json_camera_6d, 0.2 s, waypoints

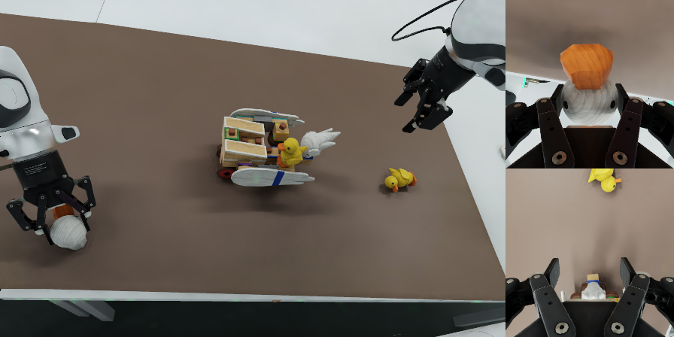R 323 -112 710, -27 51 82, -1 85 -53, 72. L -357 127 643, 22 92 31, 87 -33 37, 63. Camera 714, 16 -52 -84
{"right": {"position": [0.323, -0.112, 0.710], "rotation": [0.964, 0.144, 0.224, -0.005, 0.851, -0.525], "gripper": 0.072}, "left": {"position": [-0.357, 0.127, 0.643], "rotation": [-0.443, -0.190, 0.876, 0.869, -0.331, 0.367], "gripper": 0.063}}

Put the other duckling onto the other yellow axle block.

{"right": {"position": [0.323, -0.111, 0.709], "rotation": [0.963, 0.148, 0.224, -0.008, 0.849, -0.528], "gripper": 0.072}, "left": {"position": [-0.357, 0.126, 0.642], "rotation": [-0.448, -0.191, 0.873, 0.867, -0.330, 0.373], "gripper": 0.022}}
